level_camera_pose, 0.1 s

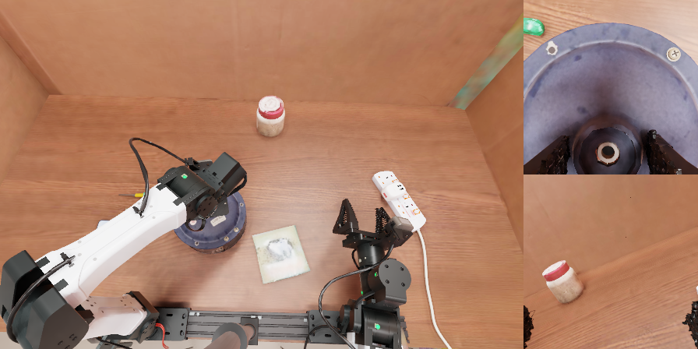R 248 624 254, 4 2 100, 93 37 -4, 97. L -127 665 281, -13 92 36, 98 6 21, 47. Camera 825, 1 88 48, 100 -1 0
R562656314504502600593537496097 L468666320487592536598506521047

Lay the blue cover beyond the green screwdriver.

L466650325490591540598501521001
